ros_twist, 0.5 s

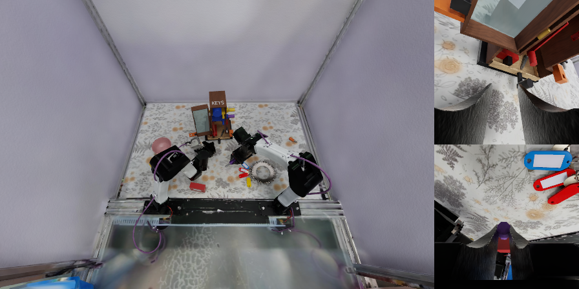R 236 -70 85, 15 21 -97, -78 -58 -25, 18. L 366 68 53, 99 -7 -15, 3 -80 59, 40. Camera -173 -1 957, 51 2 -86, 1 -100 -2

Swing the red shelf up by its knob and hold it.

right_twist: {linear: {x: 0.094, y: -0.034, z: 0.017}, angular: {x: 0.22, y: -0.29, z: -0.20}}
right_gripper: {position: 0.000}
left_twist: {linear: {x: -0.001, y: -0.046, z: 0.055}, angular: {x: -0.19, y: -0.11, z: 0.15}}
left_gripper: {position: 0.040}
